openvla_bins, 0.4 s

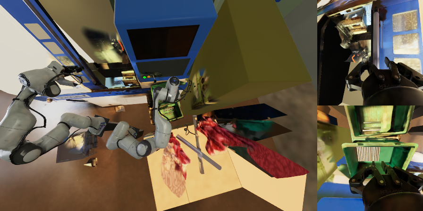R 91 -133 921, -3 8 100, -98 19 -4, 29. L -676 -326 761, 18 -56 81, -98 -16 10, 53. Camera 1161, 0 -24 -97

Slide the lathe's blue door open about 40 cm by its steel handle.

128 128 128 128 128 128 85 125 138 114 128 128 127 152
